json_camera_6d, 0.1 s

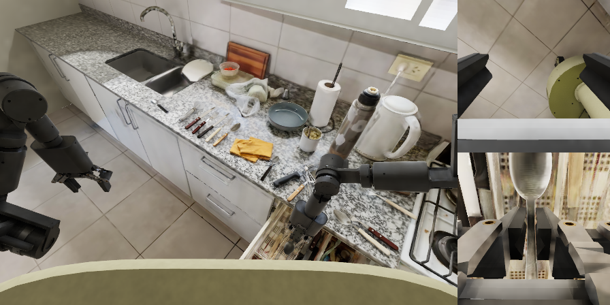R 246 310 800, 0 66 75, -77 -48 42, 9. L -408 112 656, 1 68 73, 100 -2 0, 78. Base. Camera 688, 0 -66 -75
{"right": {"position": [0.246, 0.310, 0.800], "rotation": [-0.636, 0.577, -0.512, -0.771, -0.476, 0.423], "gripper": 0.009}, "left": {"position": [-0.408, 0.112, 0.656], "rotation": [-0.016, -0.732, 0.681, 1.000, -0.019, 0.003], "gripper": 0.078}, "base": [0.000, 0.000, 0.000]}

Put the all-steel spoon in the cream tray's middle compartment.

{"right": {"position": [0.247, 0.313, 0.803], "rotation": [-0.638, 0.576, -0.511, -0.770, -0.477, 0.424], "gripper": 0.000}, "left": {"position": [-0.408, 0.112, 0.656], "rotation": [-0.016, -0.731, 0.682, 1.000, -0.019, 0.003], "gripper": 0.078}, "base": [0.000, 0.000, 0.000]}
